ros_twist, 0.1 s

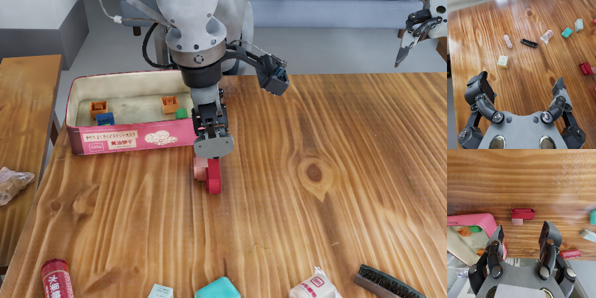R 431 18 90, -1 15 -99, 100 3 0, 76. L 457 343 215, 78 -22 -59, -29 -96 -2, 121. Camera 992 -11 524, -78 6 -63, 6 100 1

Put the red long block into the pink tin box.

right_twist: {linear: {x: 0.009, y: 0.001, z: -0.046}, angular: {x: -0.18, y: 0.00, z: 0.01}}
right_gripper: {position: 0.077}
left_twist: {linear: {x: 0.000, y: 0.000, z: 0.000}, angular: {x: 0.00, y: 0.00, z: 0.00}}
left_gripper: {position: 0.121}
